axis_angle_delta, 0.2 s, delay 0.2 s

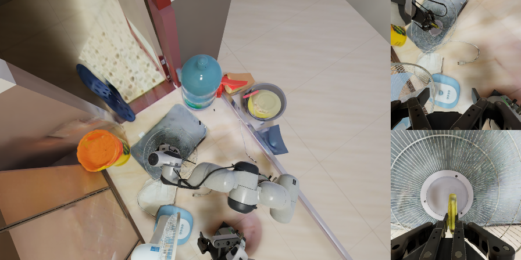R 647 -23 62, -14 -14 -98, -5 -99 15, 16. L 241 143 387, 32 1 -95, -81 -51 -28, 87. Camera 528 -131 1191, 10 -14 -99, -81 -59 0

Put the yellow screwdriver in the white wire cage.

right position: 1.9 0.3 -2.6; rotation: -0.30 -0.70 0.65 2.1; gripper: 0.0
left position: 0.0 0.0 0.0; gripper: 8.7
